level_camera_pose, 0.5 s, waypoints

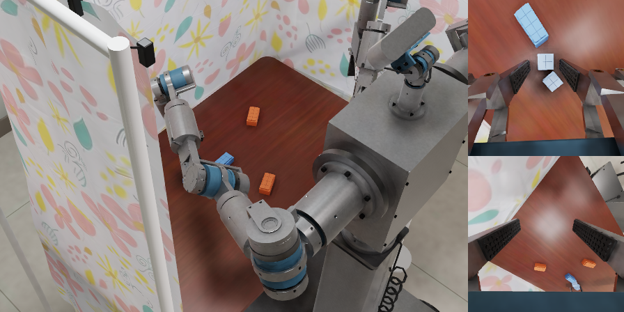R 358 1302 1351, 0 100 -1, 2 -1 -100, 92. L -101 1426 1143, 26 96 6, 26 -1 -97, 55. Camera 1463, 0 77 64, 100 0 0
R590826588500600499502499400092 L475856536526596506526499403055

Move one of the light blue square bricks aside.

R589825588 L476860536526596507526500403000
